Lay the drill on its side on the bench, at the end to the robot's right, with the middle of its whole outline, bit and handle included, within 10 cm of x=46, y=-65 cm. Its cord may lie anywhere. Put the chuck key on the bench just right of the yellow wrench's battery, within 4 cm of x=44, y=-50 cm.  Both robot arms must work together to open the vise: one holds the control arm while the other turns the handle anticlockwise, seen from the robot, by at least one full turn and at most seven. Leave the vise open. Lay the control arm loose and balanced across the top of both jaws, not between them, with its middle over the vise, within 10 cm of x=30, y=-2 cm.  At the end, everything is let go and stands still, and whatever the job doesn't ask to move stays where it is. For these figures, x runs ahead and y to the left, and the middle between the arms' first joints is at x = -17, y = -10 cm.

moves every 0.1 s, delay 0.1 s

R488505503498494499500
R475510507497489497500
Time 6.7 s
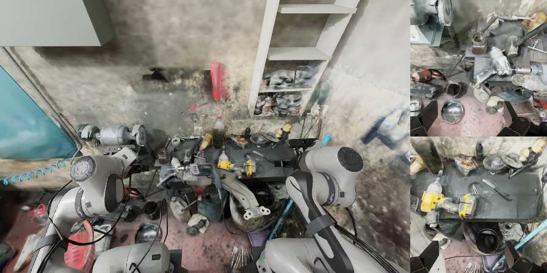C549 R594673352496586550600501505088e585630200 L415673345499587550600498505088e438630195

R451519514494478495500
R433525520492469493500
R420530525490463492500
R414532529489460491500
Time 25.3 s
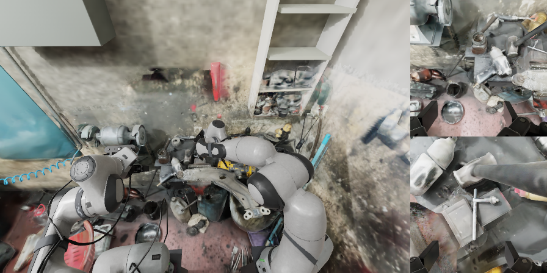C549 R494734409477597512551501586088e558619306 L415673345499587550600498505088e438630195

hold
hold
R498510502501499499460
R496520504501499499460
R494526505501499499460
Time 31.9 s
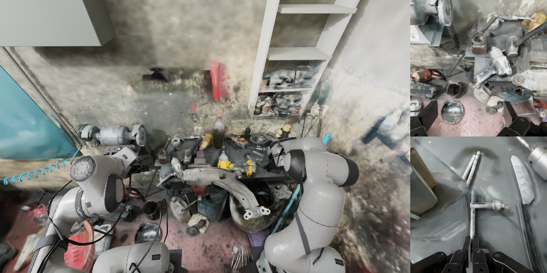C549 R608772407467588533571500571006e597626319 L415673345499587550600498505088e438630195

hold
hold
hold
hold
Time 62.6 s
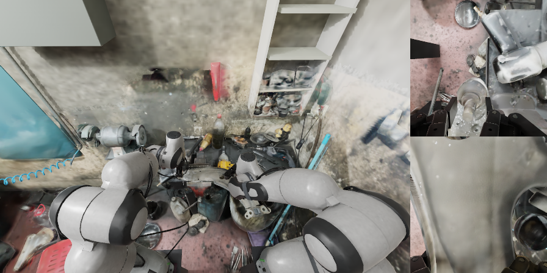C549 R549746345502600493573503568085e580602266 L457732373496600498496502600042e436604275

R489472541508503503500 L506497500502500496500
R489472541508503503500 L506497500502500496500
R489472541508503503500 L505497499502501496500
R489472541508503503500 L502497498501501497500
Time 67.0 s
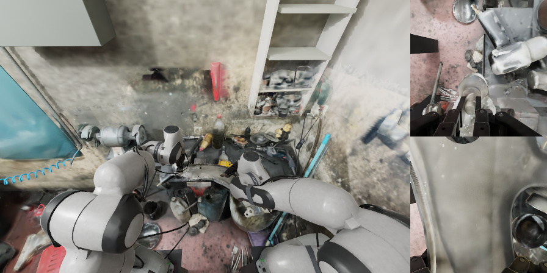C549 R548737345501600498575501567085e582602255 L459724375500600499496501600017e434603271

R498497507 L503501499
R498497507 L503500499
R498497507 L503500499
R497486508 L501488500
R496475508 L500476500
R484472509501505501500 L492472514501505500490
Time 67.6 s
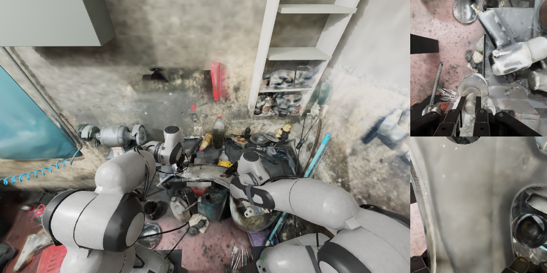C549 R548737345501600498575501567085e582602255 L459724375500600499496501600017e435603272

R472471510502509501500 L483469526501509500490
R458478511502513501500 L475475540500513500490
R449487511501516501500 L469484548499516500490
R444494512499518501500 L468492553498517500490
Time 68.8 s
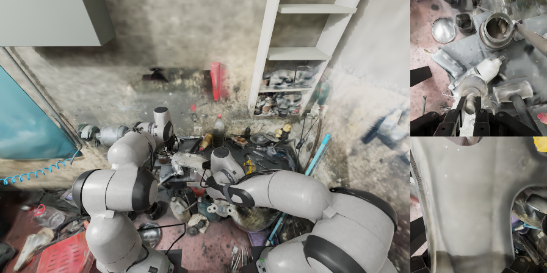C549 R513730347499600500592501538085e575602264 L440719405497600500528501596017e437610293

R502522513 L496512509500504497490
R503520512 L496509507500503497490
R503519512 L496507506501503497490
R503515511 L495503505501503497490
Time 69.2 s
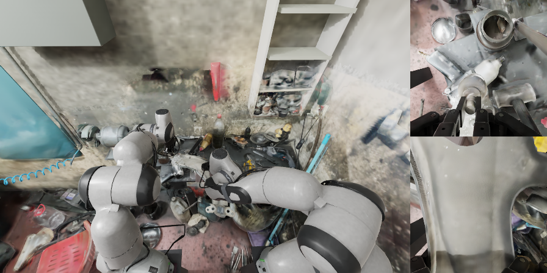C549 R512735347499600499593501537085e574602269 L439724407497600499529502596017e437612296

R500500500500500500500 L500500500500500500490
R500500500 L500500500
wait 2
R501500502 L499499501
R503500505500501499500 L498497502500501499490
R504501507 L497496502500502498490
R505502510 L496496503500503497490
R505505510 L496496504500503497490
R506507511 L496496504500503497490
R506510511 L496497504500503497490
R506512511 L496498504500503497490
R506514511 L496498504500503497490
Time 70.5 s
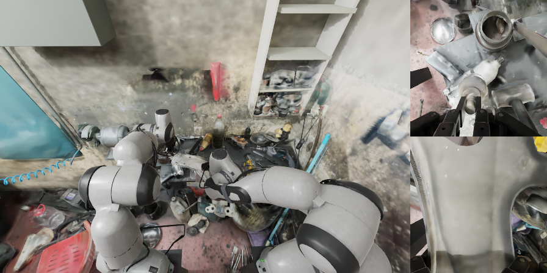C549 R512735347499600499593501537085e574603269 L439724407497600500529501596017e437612296

R506515510 L496499503500503498490
R506514510 L497499503500503498490
R507514509 L497500502500502498490
R507513508 L498500502500502498490
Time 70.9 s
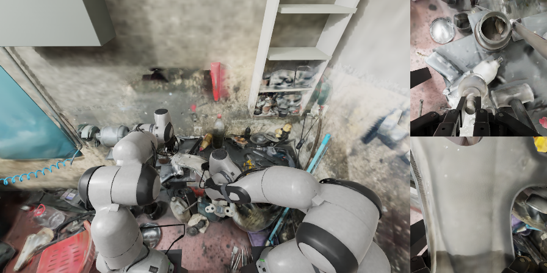C549 R512735348498600500593501537085e573603270 L439724408498600500529501596017e437612296

R507513508 L498500502500502498490
R507513508 L498500502
R507512507 L498500502
R506511504499502499500 L498501500
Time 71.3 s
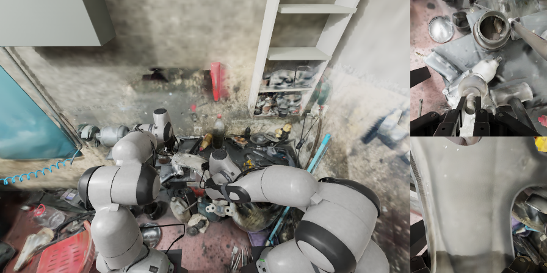C549 R512736349499600501593501537085e573603271 L439723408500600500530500595017e437612297

R504508502 L498502499
R504506500 L497503497
R503504498 L497505496
R503503498 L497505496
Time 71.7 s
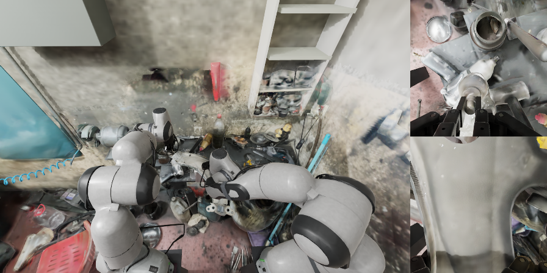C549 R512738351499600500593501537085e573603274 L439722409501600501531499595017e437612297

R503503497 L497505496
R503503497 L497505496
R503503498 L497505496
R503503497 L497505496
R503503497 L497505496
R503503498 L497505496
R503503498 L497505496
R502503499499501499504 L497505496498500501533
R500502500 L497504496498500501533
L497504496498500501533
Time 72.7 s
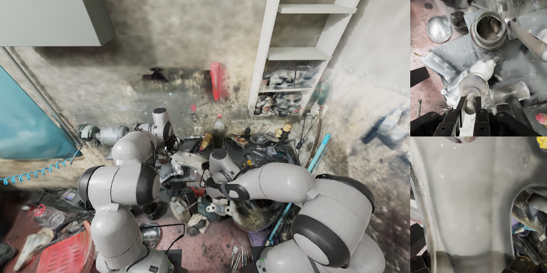C549 R513738351500600501594500535087e573603274 L439723409501600500531500595022e437612297

R498501498 L499504501500500501524
R498491496499496500500 L501493504502500501514
R497481495499496500500 L503482506502500500505
R498472493498495500500 L503468506
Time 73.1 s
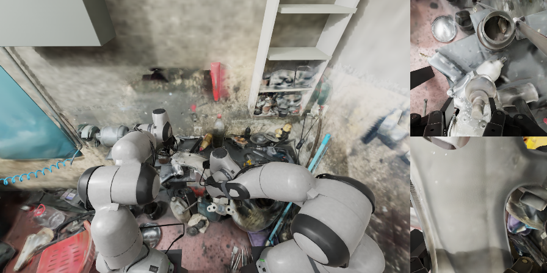C549 R513737353499600501595500532089e573603273 L437724406500600497531503595050e436612297

R498465491498495499500 L503458506
R498462489497495500500 L499449501
R498462487497495500500 L496445496
R506459483497494501500 L488440487
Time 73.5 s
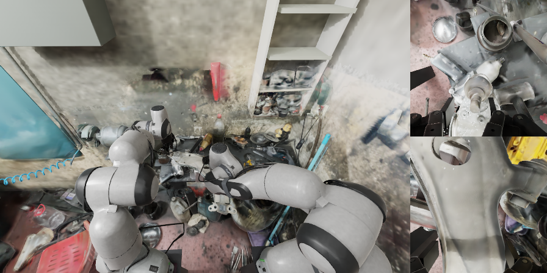C549 R513727354501600503595498531089e574602268 L436718407500600497531503595050e436611295

R514458480496494501500 L481438479
R521457477496493502500 L479441476
R526457475496492502500 L481446476
R516471477496492503500 L490462481
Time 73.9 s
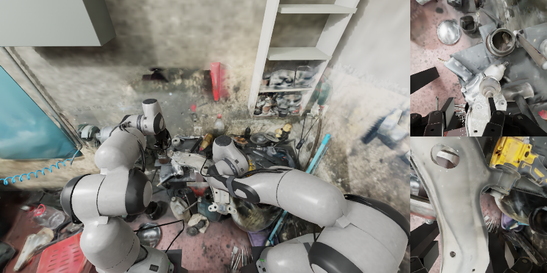C549 R519714354502600503596497529089e578602258 L430704402500600497531503595050e433608287

R506485479496492503500 L498475488
R498499480496491503500 L504486494
R494507481495491502500 L506490497
R493509482495491502500 L506491499
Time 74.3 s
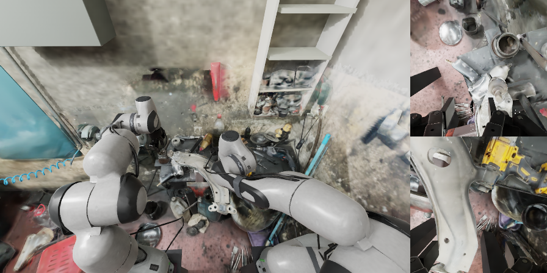C549 R524706353502600504596497528089e580602251 L427699398500600498530502595050e432605282

R492508483495491503500 L506489500
R492506486496492502500 L506489501
R494503490497493502500 L505490501
R496501494499495501500 L503494500
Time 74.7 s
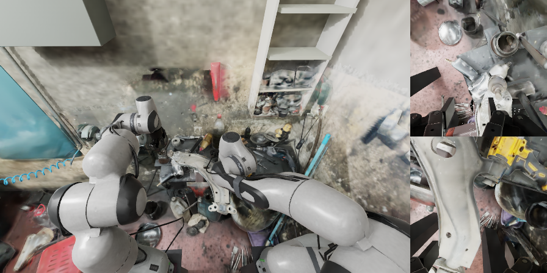C549 R523709350501600500595499532089e580602251 L428697398500600499531501595050e432605281

R498499498500497500500 L501498500
hold
L499503500
L499502500
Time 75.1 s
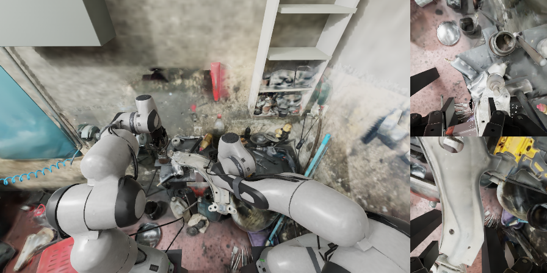C549 R522709348500600500593500536089e581602251 L429696398500600500532500595050e432605280

hold
hold
hold
hold
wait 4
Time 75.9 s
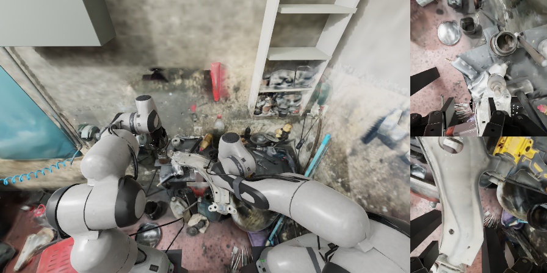C549 R522708349500600500593500536089e581602251 L429696398500600499531500595050e432605280

hold
hold
hold
hold
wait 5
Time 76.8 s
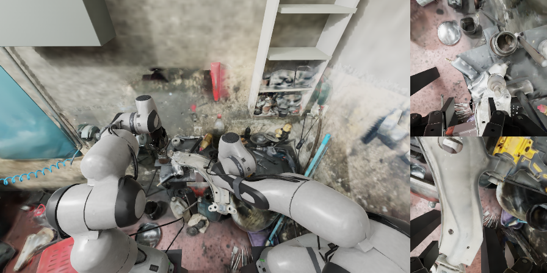C549 R523708349500600500593500536089e581602251 L429696398500600499531500595050e432605280

hold
hold
hold
hold
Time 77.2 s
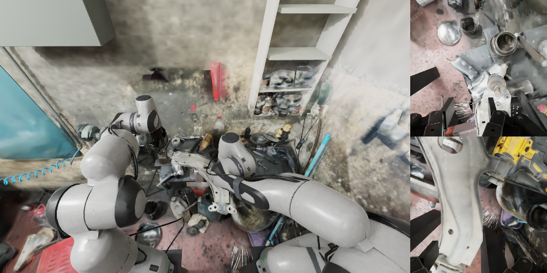C549 R523708349500600500593500536089e581602251 L429696398500600499531500595050e432605280

hold
hold
hold
hold
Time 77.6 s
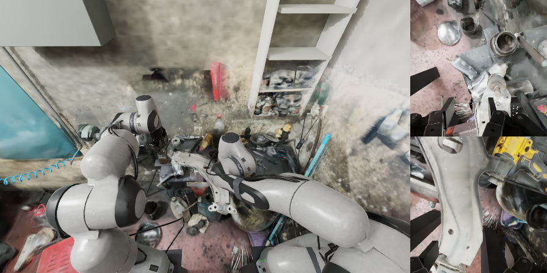C549 R523708349500600500593500536089e581602251 L429696398500600499531500595050e432605280

done
